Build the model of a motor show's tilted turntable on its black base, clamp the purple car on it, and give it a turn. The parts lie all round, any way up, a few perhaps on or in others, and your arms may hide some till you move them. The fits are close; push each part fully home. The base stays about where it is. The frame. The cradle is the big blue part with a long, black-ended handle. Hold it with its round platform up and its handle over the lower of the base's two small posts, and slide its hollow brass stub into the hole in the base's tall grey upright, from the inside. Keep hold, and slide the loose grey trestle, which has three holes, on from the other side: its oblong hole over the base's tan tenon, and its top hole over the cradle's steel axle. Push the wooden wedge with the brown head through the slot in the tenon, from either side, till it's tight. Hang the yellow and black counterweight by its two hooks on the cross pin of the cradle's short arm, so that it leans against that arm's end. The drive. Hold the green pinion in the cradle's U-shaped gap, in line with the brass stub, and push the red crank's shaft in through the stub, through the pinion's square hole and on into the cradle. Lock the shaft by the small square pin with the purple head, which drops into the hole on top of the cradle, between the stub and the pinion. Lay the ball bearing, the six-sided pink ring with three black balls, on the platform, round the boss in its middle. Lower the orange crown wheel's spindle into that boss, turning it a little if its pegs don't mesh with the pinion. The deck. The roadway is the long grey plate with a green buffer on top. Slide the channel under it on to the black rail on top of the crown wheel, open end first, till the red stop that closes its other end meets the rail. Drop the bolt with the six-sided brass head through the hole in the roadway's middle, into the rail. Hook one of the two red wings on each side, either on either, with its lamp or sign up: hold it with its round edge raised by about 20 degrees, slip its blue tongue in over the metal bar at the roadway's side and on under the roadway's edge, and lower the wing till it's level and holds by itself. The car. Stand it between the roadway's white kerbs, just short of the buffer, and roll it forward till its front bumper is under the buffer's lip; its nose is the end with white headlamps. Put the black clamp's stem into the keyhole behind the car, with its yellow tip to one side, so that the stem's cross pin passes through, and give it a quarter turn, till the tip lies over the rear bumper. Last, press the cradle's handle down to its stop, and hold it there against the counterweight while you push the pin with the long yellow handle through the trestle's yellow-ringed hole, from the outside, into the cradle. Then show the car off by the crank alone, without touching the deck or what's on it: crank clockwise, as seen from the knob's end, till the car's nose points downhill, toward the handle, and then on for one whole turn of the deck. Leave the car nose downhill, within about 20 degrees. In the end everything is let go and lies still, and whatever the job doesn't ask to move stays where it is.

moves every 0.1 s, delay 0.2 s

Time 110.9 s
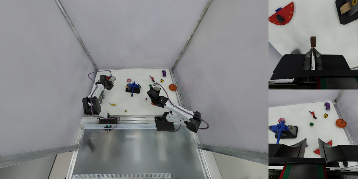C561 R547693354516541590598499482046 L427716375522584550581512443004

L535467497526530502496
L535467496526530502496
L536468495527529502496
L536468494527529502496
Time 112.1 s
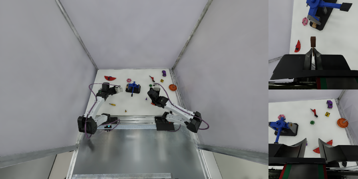C561 R546694353511545589599499488046 L449702362551563558525554420004

R451479494502482514500 L527473495524521500496
R449475495503483514500 L526474495524520499496
R446472496503483515500 L526473494524520499496
R448471496503484515500 L525475494522519499496
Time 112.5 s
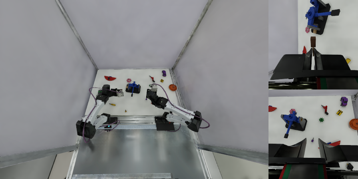C561 R535695349492549587600506505046 L454699359559556558508567427004

R446469496503483515500 L525474493523520499496
R444468496504483516500 L525474493524520499496
R446468496504483515500 L523477492523519499496
R443468494504482516500 L523476492524519499496
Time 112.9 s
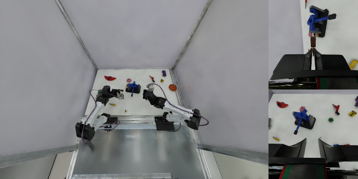C561 R523694347477549584597513519046 L458696357565551557497576435004

R442466494505481516500 L523474492525520498496
R445465495505483516500 L521476493524519498496
R442464495505482516500 L519477494523518498496
R441463495506481517500 L517477495523517498496
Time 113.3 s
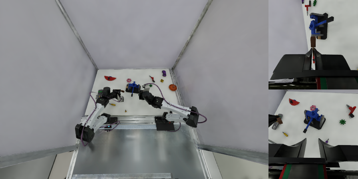C561 R511693345461549578592520534046 L461695355570546554487584447004

R445463495506482516500 L515479496521515497496
R448463495506482516500 L513480496517512497496
R452463496506483516500 L510480497514509496496
R455462496506485516500 L509480497512507496496
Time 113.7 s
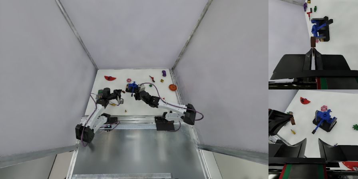C561 R499692343447546571585525547046 L464694354575542551480588458004

R459463497506486515500 L508481497511507495496
R466464498506489514500 L508482498510506495496
R469464499506490514500 L507484498509505496496
R473465500506491513500 L505488500507504497496
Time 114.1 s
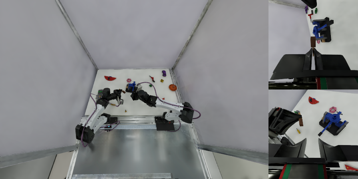C561 R490692342437543564577530556046 L465692354577539550479590463004

R474466501506491513500 L503492501504502498496
R475466502506491512500 L501496501
R474466502506491512500
R475466503506492512500 L499502501
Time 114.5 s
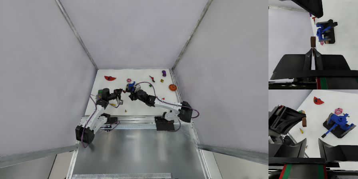C561 R486691341431541559572532562046 L467689353581533549480593470004

R479466504506494512500 L499503501
R483466503506495511500 L499503500
R486466504506497511500 L499503500
R487467504505498510500 L499503500
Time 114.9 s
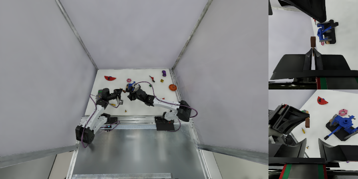C561 R482691341427540555568533566046 L467688353581532549481594471004

R488467504505498510500 L499502501
R489468504505498510500 L499502501
R490471504505498509500 L499502501
R493480502504499506500 L499502501
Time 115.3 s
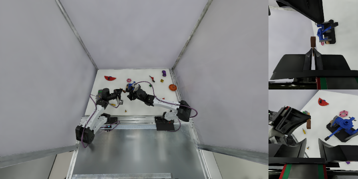C561 R481689341425537555566534567046 L467688353581532549481594471004

R497490501502499503500
R499497500
hold
hold
